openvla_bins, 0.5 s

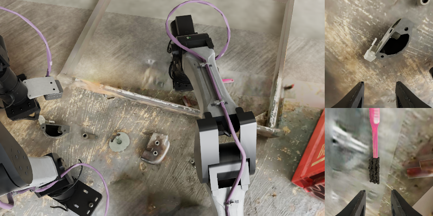R 59 -82 844, -2 19 98, 10 98 -19, 26. L -337 8 732, 0 43 90, 46 80 -38, 32. Camera 796, 0 -42 -91

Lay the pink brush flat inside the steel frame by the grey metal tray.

131 141 114 127 128 129 76 128 128 128 128 128 128 92
